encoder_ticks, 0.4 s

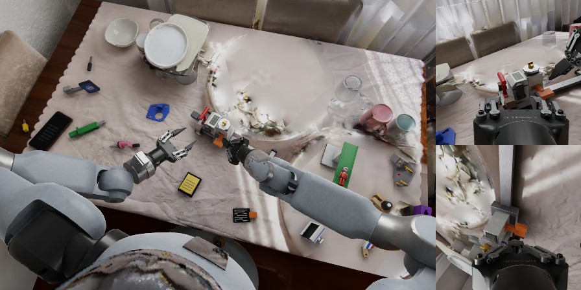R joints 2 61 -79 103 -139 23 -4, 421 133 93, 30 68 -67, -92 4 -38, 0. L joints 86 -10 19 -122 -41 -19 -39, 381 245 110, 89 -27 -38, -35 -92 -17, 56. Camera 100 -12 1011, 31 16 -94, 46 -89 0
2074,2746,1147,3226,472,2313,2005,0,3028,1930,2259,666,1587,1836,1608,56

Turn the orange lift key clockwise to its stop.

2053,2759,1151,3211,454,2321,2001,0,3044,1939,2270,738,1654,1749,1630,57
